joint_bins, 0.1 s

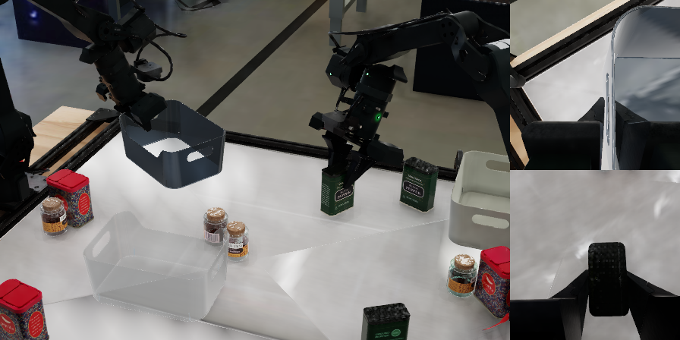R joints -37 124 98 -68 -26 -96, 182 -97 70, -39 22 -89, 53 85 -2, 32. L joints 68 84 45 -29 5 8, 277 327 53, 29 -24 -93, -53 -85 5, 2. Camera -969 -361 762, 81 30 -50, 34 -94 0

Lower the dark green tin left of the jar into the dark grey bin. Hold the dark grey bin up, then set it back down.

128 126 139 115 128 128 0 128 123 139 112 128 128 0
